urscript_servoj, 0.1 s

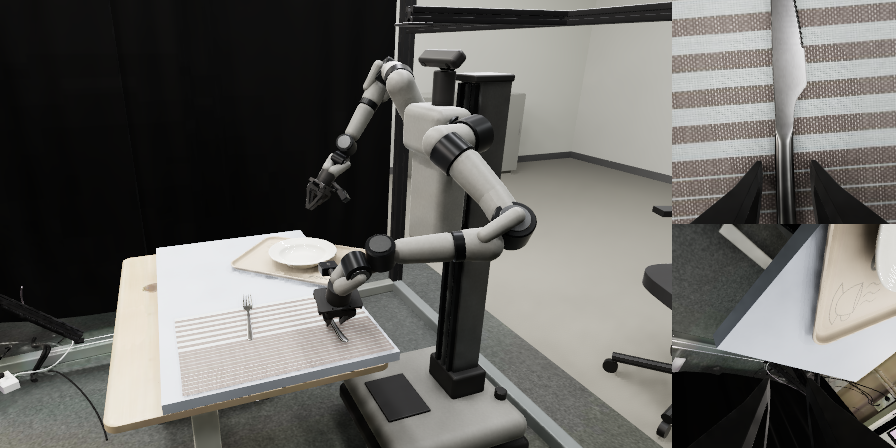R joints -60 104 -101 -122 -55 4 -7, 263 -358 110, 54 5 -84, 60 68 43, 24. L joints 8 61 -3 -123 -13 13 -78, 381 229 16, -3 -41 -91, -100 5 0, 30. Camera 709 1176 627, -31 -89 -34, -94 33 0
servoj([-1.0487, 1.8171, -1.7615, -2.1223, -0.9664, 0.0622, -0.1186]) # right
rq_move(188) # right
servoj([0.1381, 1.0657, -0.0598, -2.1441, -0.2305, 0.2214, -1.3562]) # left
rq_move(170) # left

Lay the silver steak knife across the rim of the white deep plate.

rq_move(187) # right
servoj([0.1415, 1.0661, -0.0613, -2.1426, -0.2322, 0.2186, -1.3507]) # left
rq_move(255) # left
